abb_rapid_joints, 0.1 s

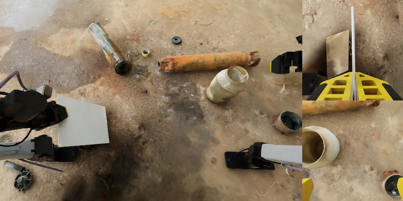R joints -13 78 98 -85 -6 -11, 275 -478 308, 45 0 -89, 0 -100 0, 94. L joints -67 47 63 -81 -18 -82, 109 306 232, 44 -25 -86, 24 -89 38, 1. Camera -83 -16 744, 45 3 -89, 4 -100 -1
T_ROB_R: MoveAbsJ [-13.2,77.8,98.5,-84.8,-5.7,-11.2], vmax, fine, tool0;
T_ROB_R: g_MoveTo 93.9;
T_ROB_L: MoveAbsJ [-67.3,47.1,62.8,-80.8,-17.6,-81.9], vmax, fine, tool0;
T_ROB_L: g_MoveTo 1.0;

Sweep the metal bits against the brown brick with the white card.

T_ROB_R: g_MoveTo 94.0;
T_ROB_L: MoveAbsJ [-68.8,53.3,71.3,-85.6,-17.1,-82.4], vmax, fine, tool0;
T_ROB_L: g_MoveTo 0.0;
